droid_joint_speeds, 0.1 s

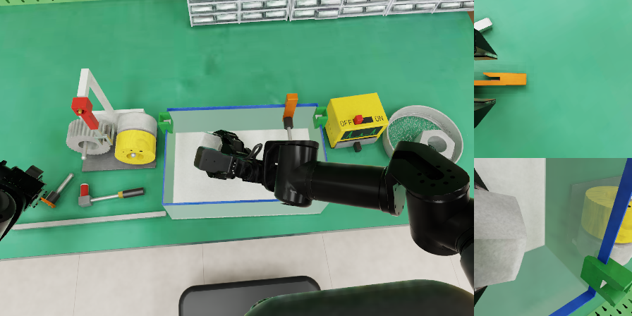R joints -59 -11 106 -63 -45 14 -13, 555 83 39, 61 51 -61, 80 -35 50, 86. L joints -50 66 -83 -78 135 -1 54, 477 546 68, 27 42 -86, 84 -54 0, 43. Camera 151 58 862, 41 -4 -91, -10 -99 0

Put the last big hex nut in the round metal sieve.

[-0.18, -0.19, -0.05, -0.50, -0.10, 0.30, -0.07, 0.58, 0.00, 0.00, 0.00, 0.00, 0.00, 0.00, 0.00, 0.59]
